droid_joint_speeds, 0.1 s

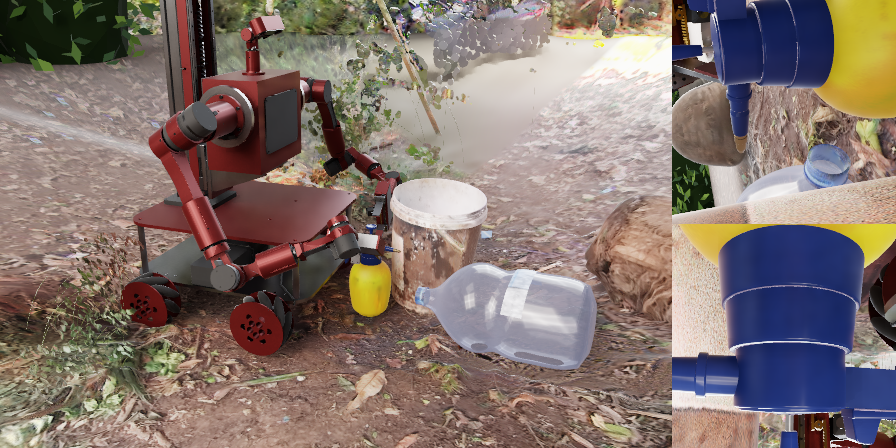R joints 123 -78 -117 -85 71 82 123, 377 -45 237, 2 80 -60, -100 2 -1, 84. L joints -89 -56 129 -103 82 -44 -5, 355 169 251, 8 -94 -33, -1 33 -94, 91. Camera 898 -1740 977, -32 88 -34, 94 34 0

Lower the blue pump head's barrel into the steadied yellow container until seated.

done
